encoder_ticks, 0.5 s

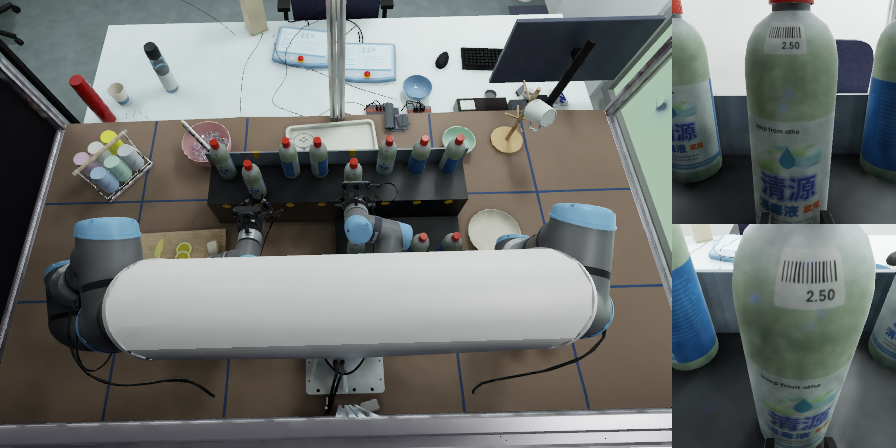R joints 20 -50 107 -92 59 75, 490 -51 216, 70 -1 -71, -1 -100 0, 36. L joints -17 -96 -111 -128 -33 -68, 497 286 215, 94 -1 -34, -1 -100 -1, 37. Camera -149 16 1496, 39 0 -92, -3 -100 -1
2271,1474,3260,999,2715,2896,36,1854,953,783,592,1672,1276,37

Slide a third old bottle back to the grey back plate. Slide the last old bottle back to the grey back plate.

2353,1511,3167,1081,2781,2842,36,1754,881,874,522,1579,1340,37
